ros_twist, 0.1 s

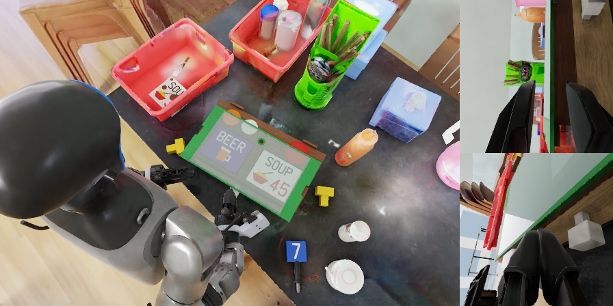R 140 -128 92, 90 40 -19, 0 -43 -90, 0. L 139 -16 95, 58 -82 0, 0 0 -100, 24. Camera -4 -202 809, 31 15 -94, 43 -90 -1

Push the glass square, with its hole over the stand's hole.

right_twist: {linear: {x: 0.040, y: -0.004, z: -0.004}, angular: {x: 0.00, y: 0.00, z: 0.00}}
right_gripper: {position: 0.000}
left_twist: {linear: {x: 0.000, y: 0.000, z: 0.000}, angular: {x: 0.00, y: 0.00, z: 0.00}}
left_gripper: {position: 0.024}
